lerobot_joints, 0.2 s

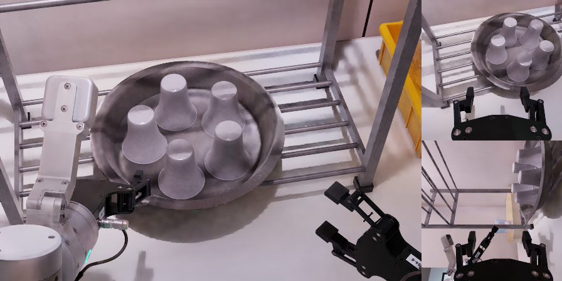R joints -10 32 -9 -119 122 14 -12, 467 -125 184, 82 57 0, 1 0 -100, 69. L joints -49 39 47 -110 -96 48 56, 558 115 188, 79 -23 -57, -27 -96 1, 68. Camera 116 76 782, 62 -12 -78, -18 -98 0
{"right_j1.pos": -9.7, "right_j2.pos": 31.7, "right_j3.pos": -8.5, "right_j4.pos": -119.5, "right_j5.pos": 121.6, "right_j6.pos": 13.7, "right_j7.pos": -11.9, "right_grip.pos": 99, "left_j1.pos": -49.5, "left_j2.pos": 39.3, "left_j3.pos": 46.7, "left_j4.pos": -110.0, "left_j5.pos": -95.9, "left_j6.pos": 47.7, "left_j7.pos": 55.9, "left_grip.pos": 98}

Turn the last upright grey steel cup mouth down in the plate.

{"right_j1.pos": -9.7, "right_j2.pos": 31.7, "right_j3.pos": -8.5, "right_j4.pos": -119.5, "right_j5.pos": 121.6, "right_j6.pos": 13.7, "right_j7.pos": -11.9, "right_grip.pos": 100, "left_j1.pos": -49.3, "left_j2.pos": 40.1, "left_j3.pos": 46.4, "left_j4.pos": -111.1, "left_j5.pos": -96.6, "left_j6.pos": 47.6, "left_j7.pos": 56.6, "left_grip.pos": 100}
